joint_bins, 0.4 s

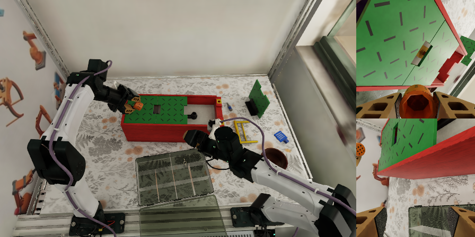R joints 40 63 34 4 -8 65, 260 -54 174, 59 68 -44, 2 -55 -83, 59. L joints -7 106 105 -69 38 -47, 393 153 228, 19 -66 -73, 50 -57 65, 31. Camera -102 16 879, 54 -3 -84, -5 -100 1

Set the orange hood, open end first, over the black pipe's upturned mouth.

121 135 105 202 120 143 165 114 125 121 129 153 76 0
